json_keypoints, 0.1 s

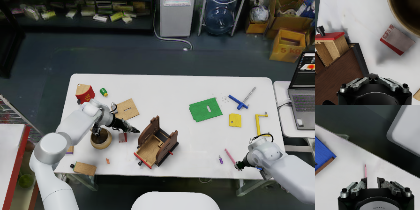R 388 -364 69, 10 11 -99, -48 88 4, 23. L 562 125 39, -2 -70 -71, 72 48 -50, 0. Camera 48 -13 1338, 46 3 -89, 3 -100 -2
{"right": {"points": [375.0, -376.5, 188.1, 397.9, -382.6, 68.5, 377.1, -344.7, 70.4]}, "left": {"points": [564.8, 209.4, 124.6, 569.1, 129.9, 34.3, 554.8, 120.2, 44.3]}}

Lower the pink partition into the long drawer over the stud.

{"right": {"points": [375.0, -383.1, 189.0, 399.5, -392.7, 69.8, 377.7, -353.9, 70.6]}, "left": {"points": [564.9, 209.0, 124.6, 569.2, 129.6, 34.2, 554.8, 119.9, 44.2]}}
